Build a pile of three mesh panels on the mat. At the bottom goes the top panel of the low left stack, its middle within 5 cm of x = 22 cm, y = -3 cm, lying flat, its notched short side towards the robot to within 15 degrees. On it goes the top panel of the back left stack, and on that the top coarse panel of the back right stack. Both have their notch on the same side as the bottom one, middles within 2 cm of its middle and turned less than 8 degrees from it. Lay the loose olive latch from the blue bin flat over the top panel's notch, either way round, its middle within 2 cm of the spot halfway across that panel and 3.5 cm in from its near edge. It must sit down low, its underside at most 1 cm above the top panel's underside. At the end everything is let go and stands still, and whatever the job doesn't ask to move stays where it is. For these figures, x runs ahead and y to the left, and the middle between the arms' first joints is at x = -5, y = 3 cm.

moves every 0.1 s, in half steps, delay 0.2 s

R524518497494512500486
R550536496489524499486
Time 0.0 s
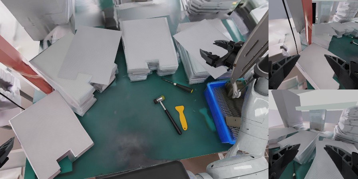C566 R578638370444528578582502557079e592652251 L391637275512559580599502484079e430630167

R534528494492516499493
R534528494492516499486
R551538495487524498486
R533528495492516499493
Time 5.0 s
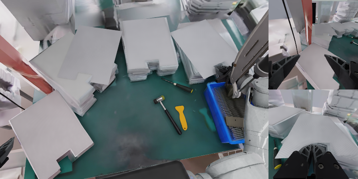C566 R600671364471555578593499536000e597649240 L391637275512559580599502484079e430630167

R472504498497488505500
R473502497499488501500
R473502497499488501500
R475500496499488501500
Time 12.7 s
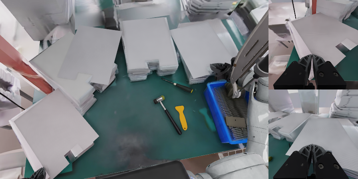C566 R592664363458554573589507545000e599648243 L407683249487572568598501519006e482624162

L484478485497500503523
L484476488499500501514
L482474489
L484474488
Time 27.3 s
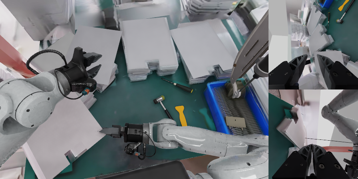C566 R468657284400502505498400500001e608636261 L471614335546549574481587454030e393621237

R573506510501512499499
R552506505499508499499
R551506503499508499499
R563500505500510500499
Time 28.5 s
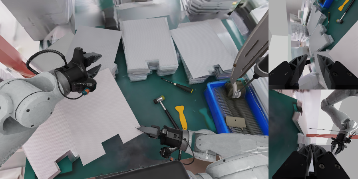C566 R504657287403503525497400500001e624601260 L471614335546549574481587454030e393621237

R571502480496508496499
R546502483496504496499
R545502481497504497499
R559494479497506497499
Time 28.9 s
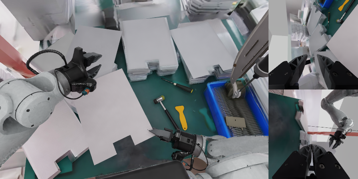C566 R516656284405505530496400501001e624589262 L471614335546549574481587454030e393621237

R571502474495508494499
R548502482496504496499
R542522481502504490499
R552534480506506486499
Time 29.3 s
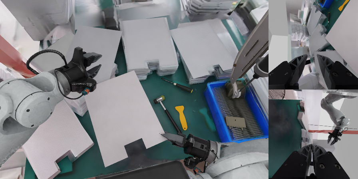C566 R528655281406507535493400502001e623581264 L471614335546549574481587454030e393621237

R538528482502502490499
R516542491505500488499
R504558496511498482499
R502560496509498484499
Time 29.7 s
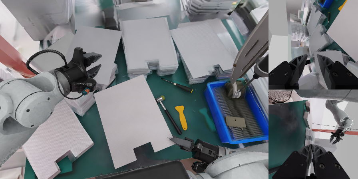C566 R534662278408513537485401498001e623581264 L471614335546549574481587454030e393621237

R499538499506500492499
R497530500506500495499
R497532500506500492499
R499530501505500493499
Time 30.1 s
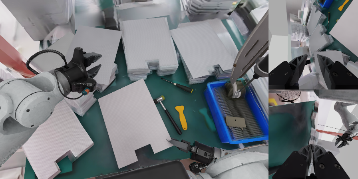C566 R534671278409519537476403492001e624587262 L471614335546549574481587454030e393621237

R497522500504500496499
R499518501504500496499
R499514501
R499508501
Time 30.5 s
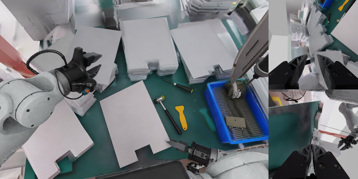C566 R534676278410522537472405489001e624591261 L471614335546549574481587454030e393621237

R499508501
R497512503
R498514504
R498510504
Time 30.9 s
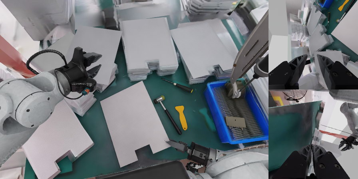C566 R534679278410522538472405489002e624593260 L471614335546549574481587454030e393621237

R499506501
hold
hold
hold
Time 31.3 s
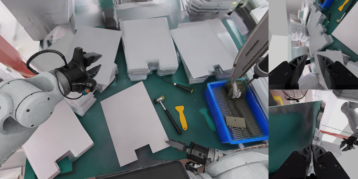C566 R534680279410522538472405489002e625594260 L471614335546549574481587454030e393621237

hold
R501510501492500491514
R503518503481502482509
R503518503480504480513
R501518504481504482507
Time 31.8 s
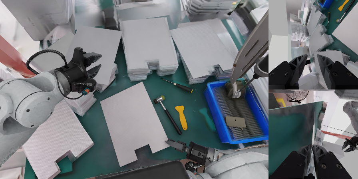C566 R534683279413533536463407497012e624591261 L471614335546549574481587454030e393621237

R501520504480504480511
R501520504480504480507
R500522503480504483505
R501526504481504482500
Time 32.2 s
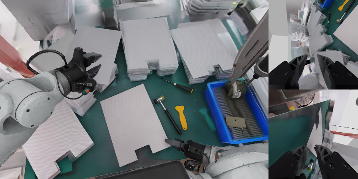C566 R535689279420551532450414513024e624587263 L471614335546549574481587454030e393621237

R507520507485504486500
R511510509491502492500
R519502510496500496500
R525496513
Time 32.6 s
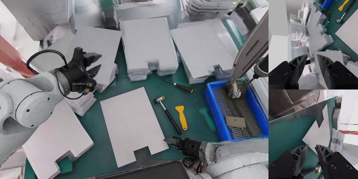C566 R536693280426561528443420522025e623584263 L471614335546549574481587454030e393621237

R523482511504502507500
R519468507506502516500
R515454502510502523500
R511442501512502529500
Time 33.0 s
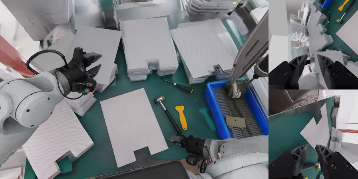C566 R540688283422555530449416520025e623581264 L471614335546549574481587454030e393621237

R511440498512504532500
R511440498512504532500
R507470496506502519500
R504498499
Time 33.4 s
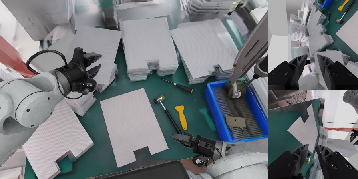C566 R541674283412530536472405511025e623580264 L471614335546549574481587454030e393621237

hold
hold
hold
hold
